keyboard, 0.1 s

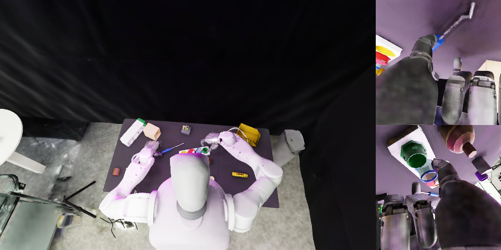R 117 1278 544, -23 96 -16, 59 1 -81, 42, tips -48 -70 200, -46 -122 200, -25 -78 97, -4 -80 91, 14 -84 82. L -221 1330 549, 22 97 10, -22 -5 98, 50, tips -48 73 195, -47 135 196, -22 83 95, -3 85 90, 15 90 78. Camera 1357, -1 87 50, 100 1 0

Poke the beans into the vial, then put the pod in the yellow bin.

R> z3 L> d6 r2 z3
